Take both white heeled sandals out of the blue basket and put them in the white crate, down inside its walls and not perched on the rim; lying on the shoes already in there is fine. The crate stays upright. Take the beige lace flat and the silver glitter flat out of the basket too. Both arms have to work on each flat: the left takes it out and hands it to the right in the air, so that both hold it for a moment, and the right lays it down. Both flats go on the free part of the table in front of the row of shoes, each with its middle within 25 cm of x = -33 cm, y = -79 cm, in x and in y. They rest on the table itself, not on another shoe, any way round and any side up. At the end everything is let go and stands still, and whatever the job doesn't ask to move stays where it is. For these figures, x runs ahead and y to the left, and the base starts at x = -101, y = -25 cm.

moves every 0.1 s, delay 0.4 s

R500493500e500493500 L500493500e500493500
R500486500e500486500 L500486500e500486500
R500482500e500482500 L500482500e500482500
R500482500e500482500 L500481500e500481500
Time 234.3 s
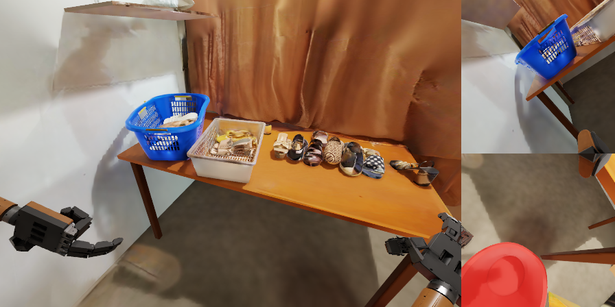C532 R638639342498583556400498498150e647631254 L376639367502536593600498498151e334622292 E500532

R500482500e500482500 L500481500e500481500
R500481500e500482500 L500482500e500482500
R500481500e500482500 L500482500e500482500
R500482500e500482500 L500482500e500482500
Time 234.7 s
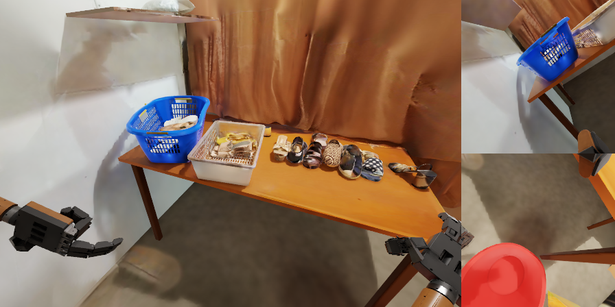C532 R641638339498583556400498499150e650631250 L379638365503536593600498498151e336622290 E500532

R500482500e500482500 L500482500e500482500
R500482500e500482500 L500482500e500482500
R500482500e500481500 L500482500e500481500
R500482500e500481500 L500482500e500481500
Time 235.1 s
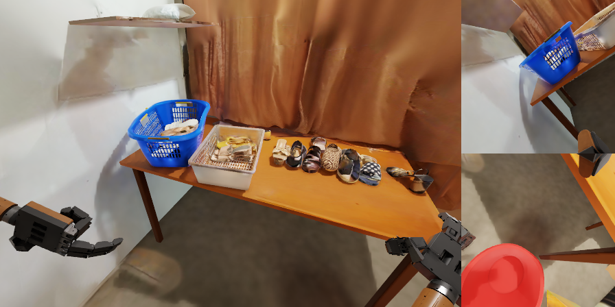C534 R640647338499583556400498500150e648639249 L379647367504536593600498496151e335631293 E500532

R500482500e500482500 L500482500e500482500
R500482500e500482500 L500482500e500482500
R500482500e500482500 L500482500e500482500
R500481500e500482500 L500481500e500482500
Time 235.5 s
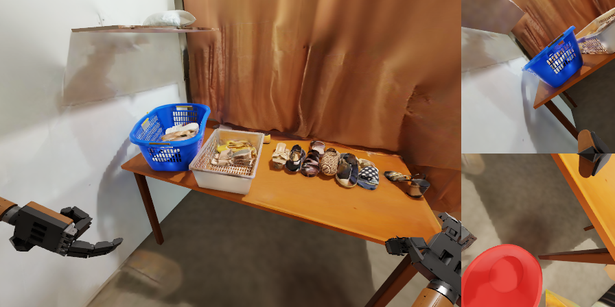C532 R637645343498583556400498498150e646638254 L375645368503536593600498498151e333629293 E500532

R500482500e500482500 L500481500e500482500
R500482500e500482500 L500482500e500482500
R500482500e500482500 L500482500e500482500
R500482500e500482500 L500482500e500482500
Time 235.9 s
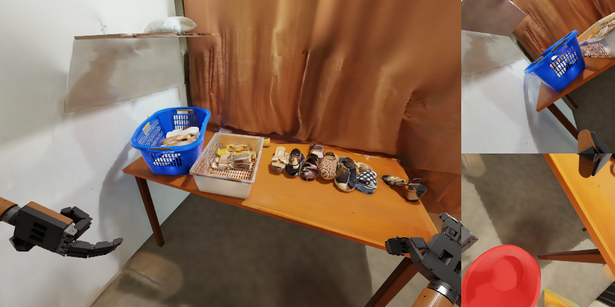C532 R633638341498583556400498499150e641631252 L371638369504536593600498497151e328622294 E500532

R500482500e500482500 L500482500e500482500
R500482500e500482500 L500482500e500482500
R500482500e500482500 L500482500e500481500
R500481500e500482500 L500482500e500481500
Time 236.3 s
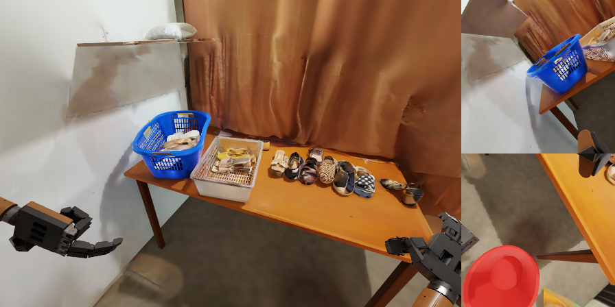C532 R636639338498583556400498499150e645632250 L375639365503536593600498497151e332623291 E500532

R500481500e500482500 L500481500e500482500
R500482500e500482500 L500482500e500482500
R500482500e500482500 L500482500e500482500
R500485500e500485500 L500485500e500485500
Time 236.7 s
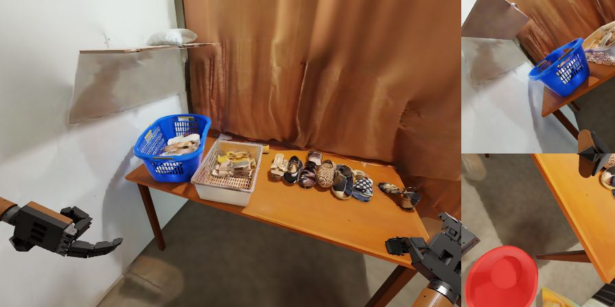C532 R635636341498583556400498499150e644629252 L374636369504536593600498497151e331620294 E500532

R500492500e500492500 L500492500e500492500
R500498500e500497500 L500497500e500497500
Re500499500 Le500499500
Re500499500 Le500499500
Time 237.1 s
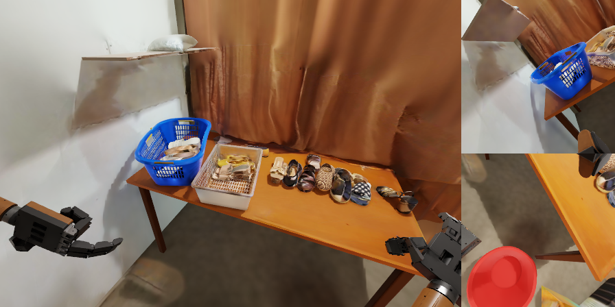C532 R636640344498583556400498499150e645633256 L375640371503536593600498497151e332624296 E500532

Re500499500 Le500499500
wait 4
L499500503e499498500
L496500509502500503500e495495502
L491500517505500506500e489490503
L486500526508500508500e484485505
L481500534509500511500e480480508
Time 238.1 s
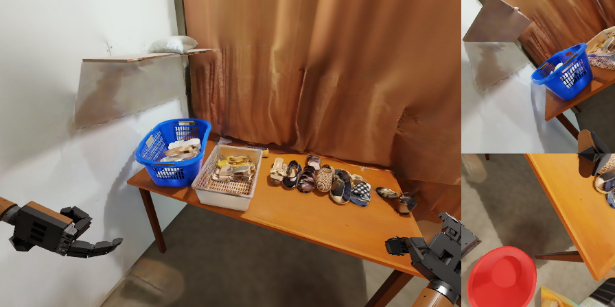C533 R635642339498583556400498500150e643634250 L374642368504536593600498497151e330625293 E500532

L477499540511501515500e477474511
L473498545514502518500e476469512
L470497550516504521500e476465514
L468494553517507525500e478459518
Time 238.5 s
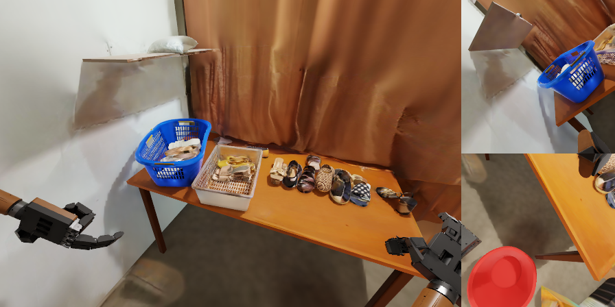C533 R635642339498583556400498500150e643634250 L368642379500525597599510497151e323619296 E500532

L468490555518509528500e480455521
L469485556519512531500e484451522
L472480556520516534500e489449524
L478476556520520537500e495447526
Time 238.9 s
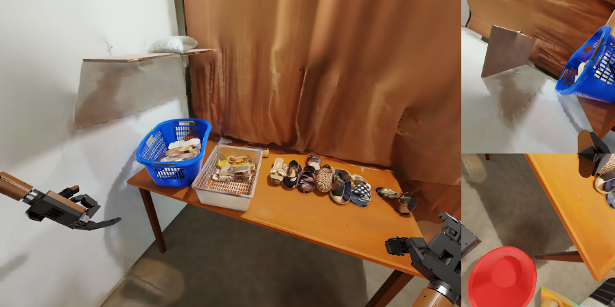C533 R635642339498583556400498500150e643634250 L358640399502503600593537498151e315607301 E500532

L486473553518523540500e502446528
L496470550517526541500e509447529
L508474544515529543500e516451528
L514466542515530543500e521451527
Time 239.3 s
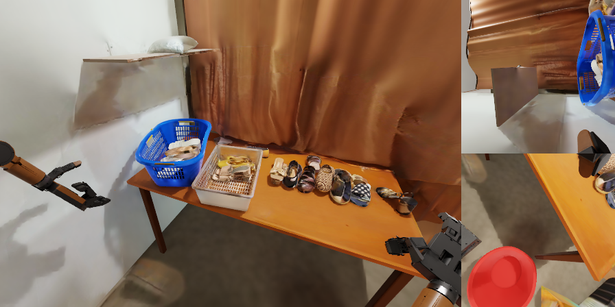C533 R635642339498583556400498500150e643634250 L346632424528478593565576498151e310586311 E500532

L523473535512532543500e526455526
L529478530510532542500e530459525
L533483525509531541500e533464523
L535488519508530540500e535469521
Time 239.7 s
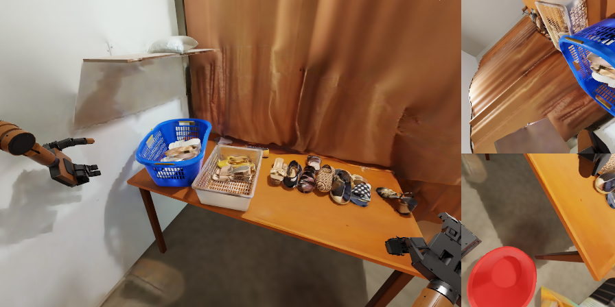C533 R635642339498583556400498500150e643634250 L346620445575489565507599508151e314565323 E500532

L536492514507529538500e535474518
L534495510505527535500e534478515
L530498507504523530500e532483512
L526499505504519525500e528487510
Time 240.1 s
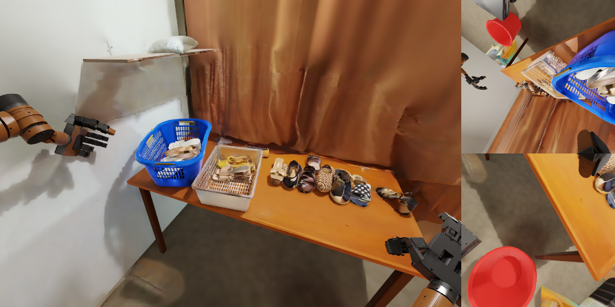C533 R635642339498583556400498500150e643634250 L362610458588543520453580538151e329547334 E500532

L521500502503516521500e523490507
L516500501502511515500e517493505
L509500501501506508500e510497503
L503500500500502503500e503499501
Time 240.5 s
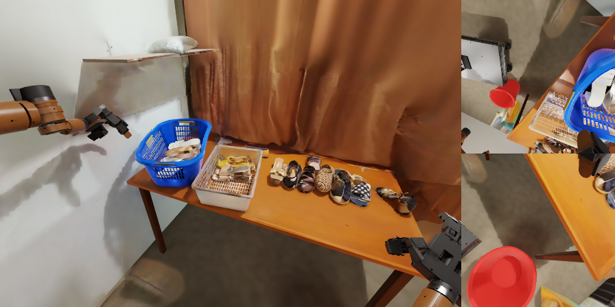C533 R635642339498583556400498500150e643634250 L374609461566575498441553560151e341540339 E500532

hold
hold
hold
hold
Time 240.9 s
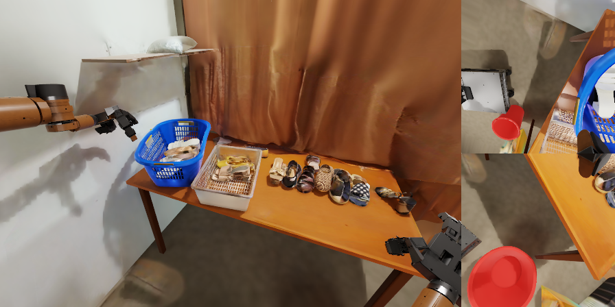C533 R635642339498583556400498500150e643634250 L379609461550586492441540570151e347537341 E500532

L499499501e501500500
L498498504501500500500e502502501
L496497509502500500500e503504503
L494495513503501500500e504507504
L493494515505501501500e504509504
L491494517505500501500e505511505
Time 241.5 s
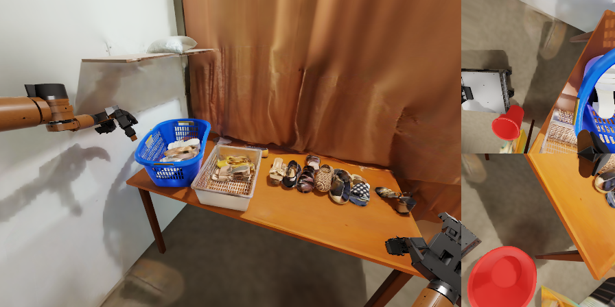C533 R635642339498583556400498500150e643634250 L379609462550587493441540570151e347537341 E500532

L490493519505501501500e506514506
L489493520506501502500e507516506
L489493520507502502500e507518506
L490494519507503502500e507521506
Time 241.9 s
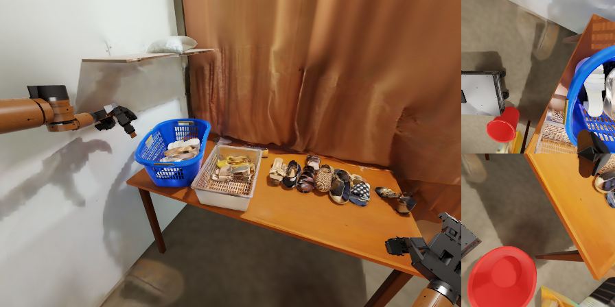C533 R635642339498583556400498500150e643634250 L376606469549587498441535573151e349542343 E500532

L489496517506503504500e507523506
L489496514506503504500e507524505
L490498511506503504500e505526504
L491499509505504504500e507528503
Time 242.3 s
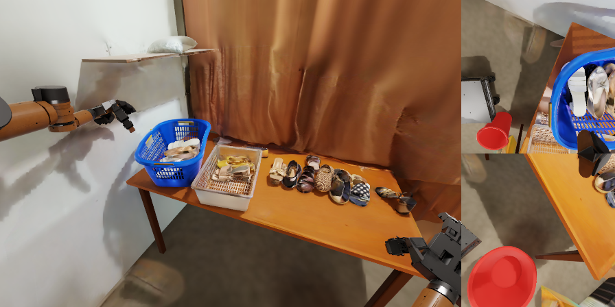C533 R635642339498583556400498500150e643634250 L372603476548588505443527577151e352548345 E500532

L492502505504505505500e507529502
L492506501503505506500e505530501
R499502500e500496499 L492510497502505506500e505536499
Re500491499 L493512493501504506500e506536497
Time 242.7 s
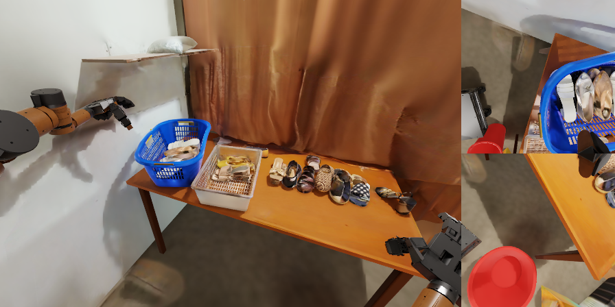C533 R635642339498583556400498499150e643635250 L368601483544589512446515583151e355562347 E500532

R500495500 L491513488500503506500e505535494
R500498500 L492517484499504506500e504537492
L490518480498503506500e503536490
L489518476497501505500e502537486
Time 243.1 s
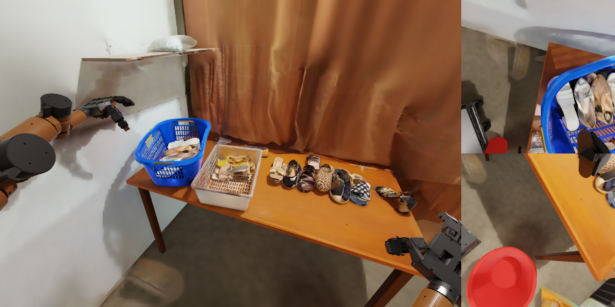C532 R636640344498583556400499499150e645633256 L364601485537592513450508586151e359574349 E500532

L488521473497501506500e501537484
L487521470496500506500e500535482
L486519467496499505500e499534480
L484520465496498505500e498533478
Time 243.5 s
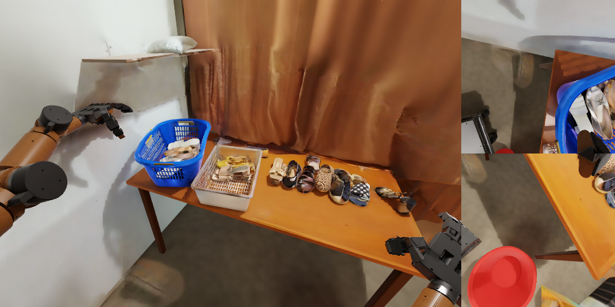C533 R635641339498583556400498500150e643634251 L361609475531594510454506588151e359590343 E500532

L483519463495497503500e498530477
L483517461495496503500e498528477
L482515461496496503500e497526475
L482514461496495503500e496524475
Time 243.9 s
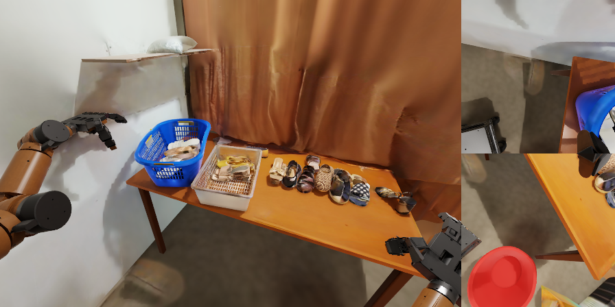C533 R635642339498583556400498500150e643634251 L353618460523597504452508587151e358606334 E500532

L482512461496494501500e496521476
L483510462496495501500e497518477
L484508464497495501500e496516478
L485506467498495501500e496514478
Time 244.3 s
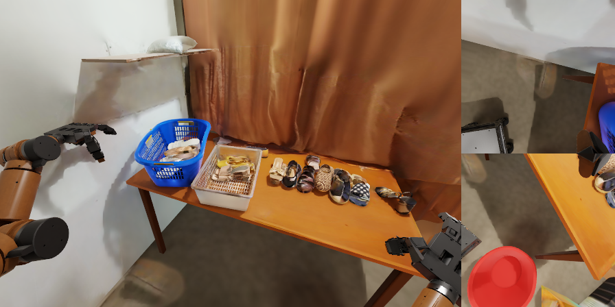C533 R635642339498583556400498500150e643634251 L346624445520598500447511584151e357617325 E500532

L486505469497495501500e497512481
L488503473498495500500e497509483
L490502478499496500500e498508485
L493502482499497500500e498506488
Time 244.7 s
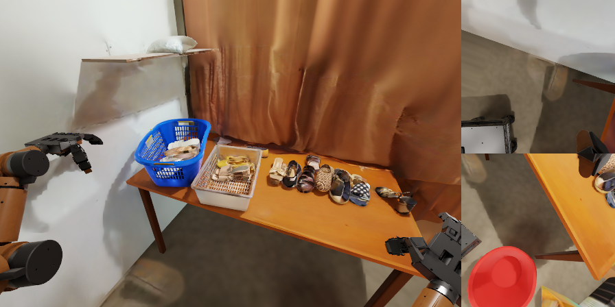C533 R635642339498583556400498500150e643634251 L337628428519598496439515578151e355625314 E500532

L495501487e499504491
L497501492499499500500e500502495
L500500497e500500498
hold
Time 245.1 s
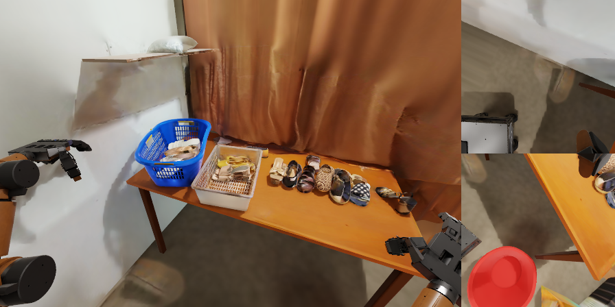C533 R635642339498583556400498500150e643634251 L333628419519598495434516573151e354629309 E500532

hold
hold
hold
B505500496
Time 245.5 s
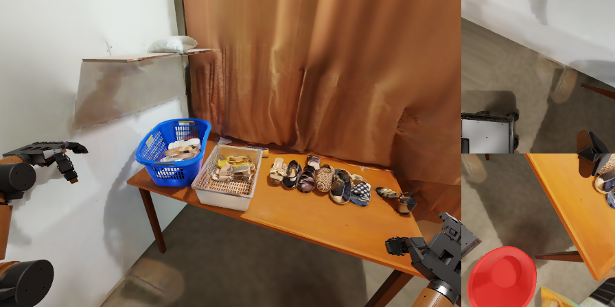C533 R635642339498583556400498500150e643634251 L332629416520598495433517572151e354630307 E500532

B510500493
B514501490
B519501488
B521501487
B522501486
B522501486
B522502486
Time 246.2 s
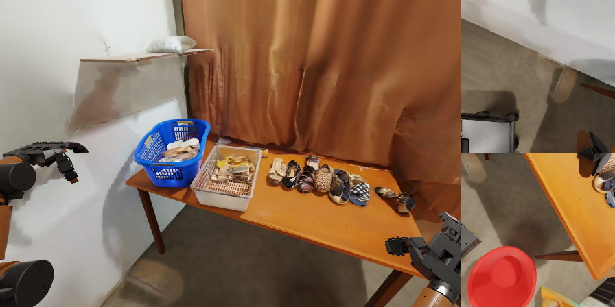C533 R635642339499583556400498500150e643634251 L332629417520598495433517572151e354630308 E500532

B522502486
B522502486
B522502486
B522502486
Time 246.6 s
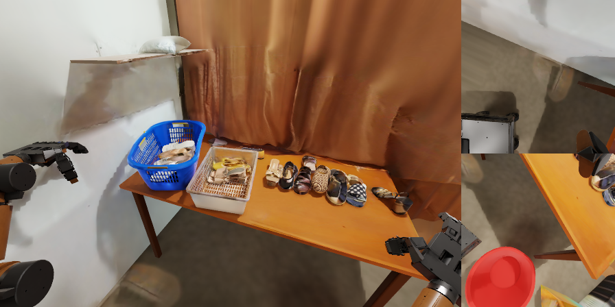C532 R635641338498583556400498500150e644633250 L332628415520598495433517572151e354629306 E500532

B521502485
B521502486
B521502486
B522502485
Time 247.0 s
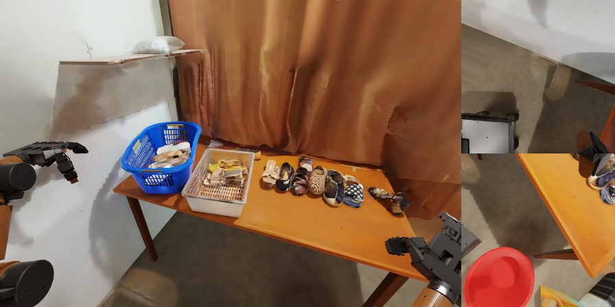C532 R633639336499583556400498500150e640632248 L330626416520598495434517573151e351627306 E500532

B522502486
B522501486
B522501486
B522501486
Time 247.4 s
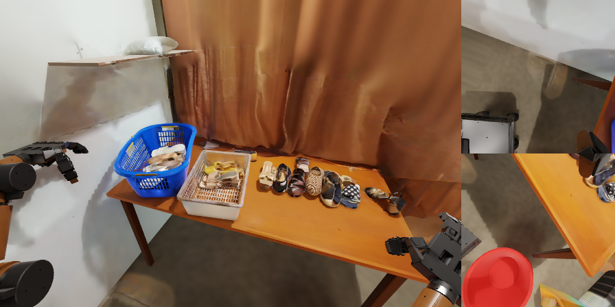C532 R630638339499583556400498500150e637631251 L327625419520598495433517573151e348626309 E500532

B522501486
B522501485
B522500485
B522500485
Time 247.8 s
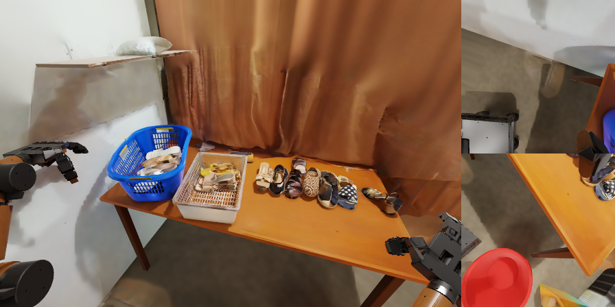C532 R634640340498583556400498499150e643632251 L331627416520598495433517572151e353628307 E500532

B522500485
B522500486
B522500486
B522500486
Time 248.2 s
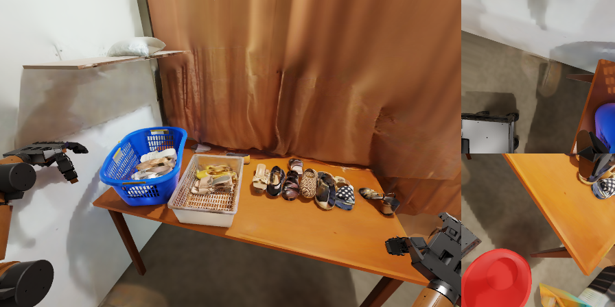C533 R637641339498583556400498499150e646634251 L334628414520598495432517572151e356629305 E500532

B522500486
B522499486
B522499486
B522499485
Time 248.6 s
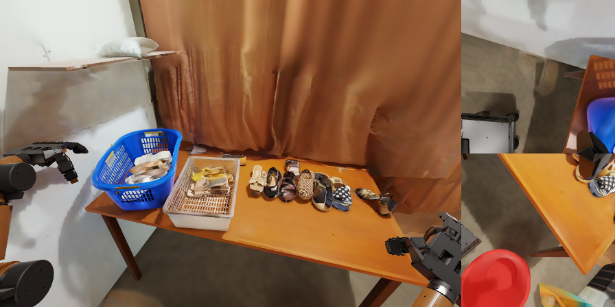C532 R633639340499583556400498500150e641632252 L330626419520598495433517573151e351627310 E500532

B522500486
B522500486
B522500485
B522500486
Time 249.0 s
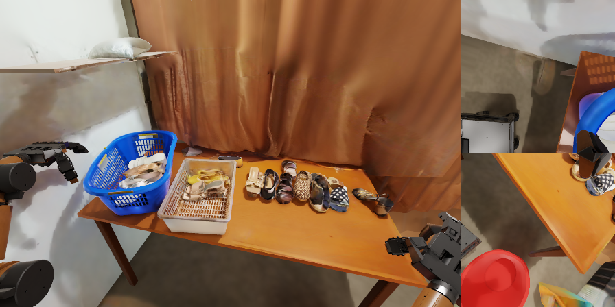C532 R637640340498583556400498500150e645632252 L334627418520598495433517572151e355628308 E500532

B522500486
B522500486
B522499486
B522499486
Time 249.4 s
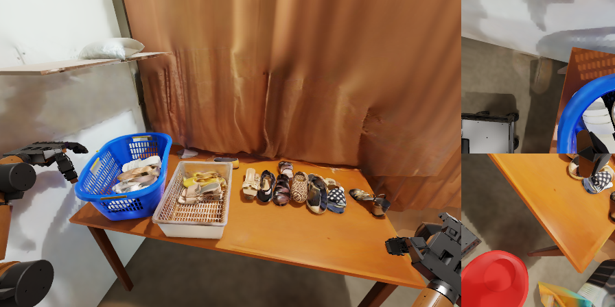C532 R637640339499583556400498500150e645633250 L334628418520598495433517573151e355628308 E500532

B522499485
B522500485
B522500485
B522500485
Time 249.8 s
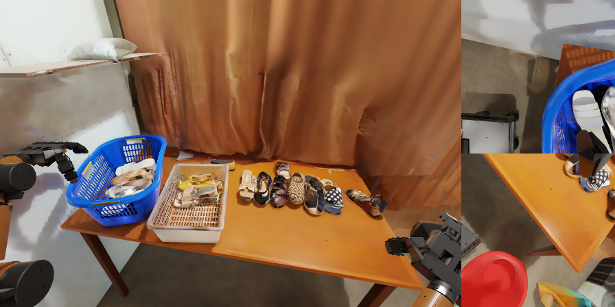C532 R637639343498583556400498498150e647632254 L333626415520598495432517571151e357627306 E500532

B522500486
B522500486
B522500486
B523500486
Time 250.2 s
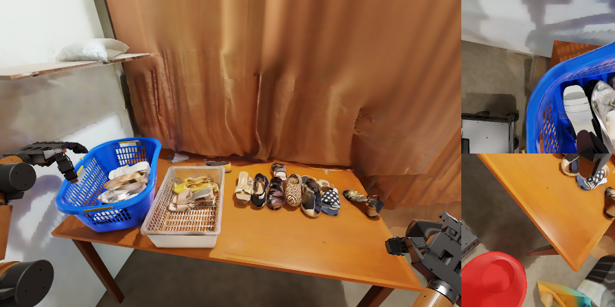C532 R635640341498583556400498500150e643632252 L332627417520598495433517572151e353628308 E500532

B523500486
B523500486
B522500485
B522500485
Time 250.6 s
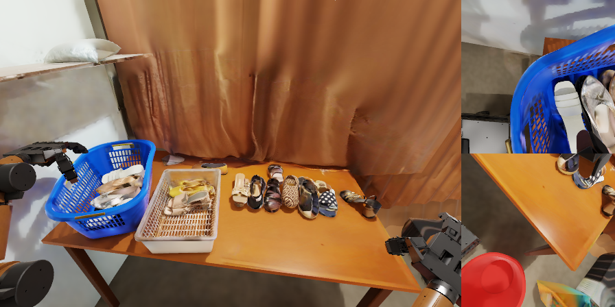C533 R636641339499583556400498500150e644633250 L334628417520598495433517572151e355629307 E500532

B522500485
B522500486
B522500486
B522500486
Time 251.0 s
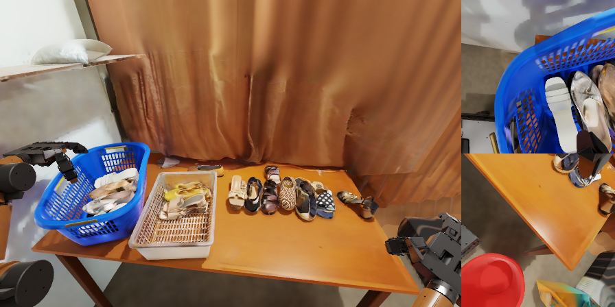C532 R634637337499583556400498500150e642630248 L331625415520598495433517572151e353625306 E500532

B522500486
B522500486
B522500486
B522500486
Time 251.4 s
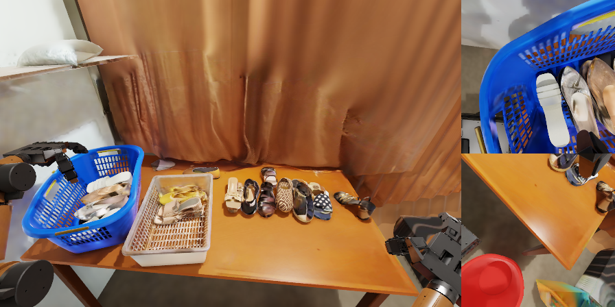C533 R638641339498583556400498499150e646634251 L334629415520598495433517572151e356629306 E500532

B522500486
B523500485
B523500485
B523500486
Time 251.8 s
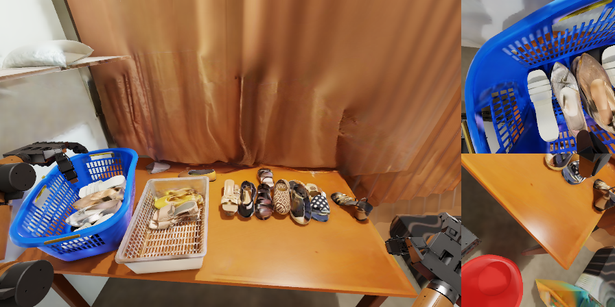C532 R633641340498583556400498500150e641634252 L330629417520598495433517572151e352629308 E500532

B523500486
B522500486
B522500486
B522500486
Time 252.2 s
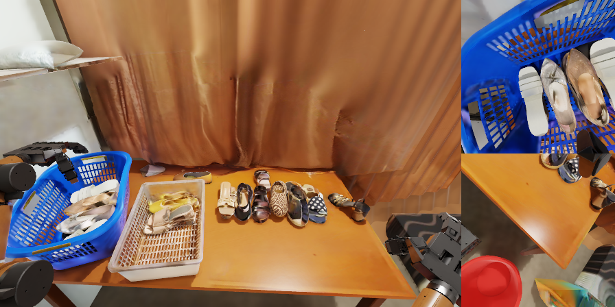C532 R638642342498583556400498499150e647635253 L335630417520598495432517572151e357630307 E500532

B522500485
B522500485
B522500485
B522500485
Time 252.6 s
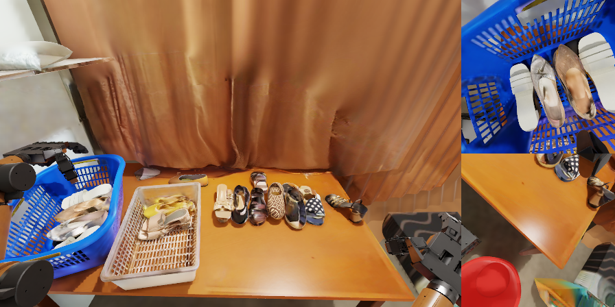C533 R632641338499583556400498500150e640633250 L329628416520598495433517572151e351629307 E500532

B522500486
B522500486
B518500489
B513500492
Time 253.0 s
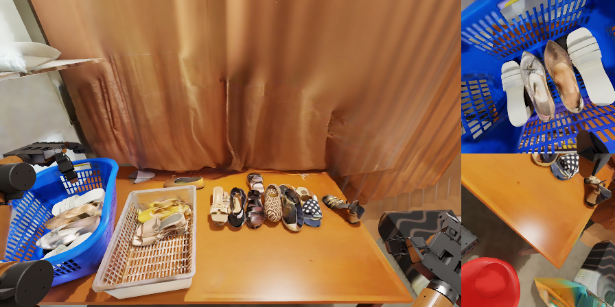C533 R638642339499583556400498500150e646635250 L335629416520598495433517572151e357630307 E500532

B508500495
hold
hold
hold
